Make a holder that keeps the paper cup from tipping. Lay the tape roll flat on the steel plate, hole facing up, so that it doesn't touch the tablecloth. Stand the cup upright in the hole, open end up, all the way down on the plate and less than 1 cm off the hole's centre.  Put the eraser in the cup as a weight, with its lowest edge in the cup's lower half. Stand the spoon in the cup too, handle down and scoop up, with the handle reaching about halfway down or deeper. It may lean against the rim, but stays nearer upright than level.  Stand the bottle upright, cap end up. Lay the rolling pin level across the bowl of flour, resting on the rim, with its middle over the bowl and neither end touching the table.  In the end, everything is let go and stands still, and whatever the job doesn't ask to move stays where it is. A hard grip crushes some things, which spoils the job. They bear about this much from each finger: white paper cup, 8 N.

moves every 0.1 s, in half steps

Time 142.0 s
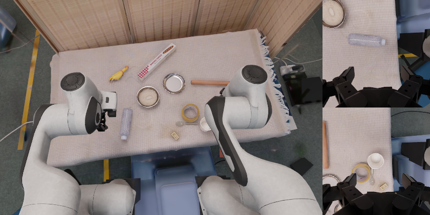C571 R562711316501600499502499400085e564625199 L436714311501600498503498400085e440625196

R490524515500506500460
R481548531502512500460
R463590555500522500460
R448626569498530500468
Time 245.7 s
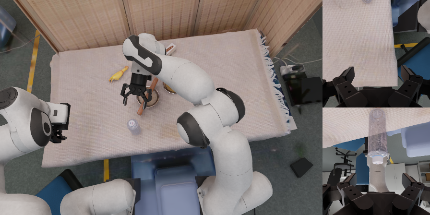C571 R463732328480550415597499476085e535652294 L397706299501600502503501400085e442629188

done
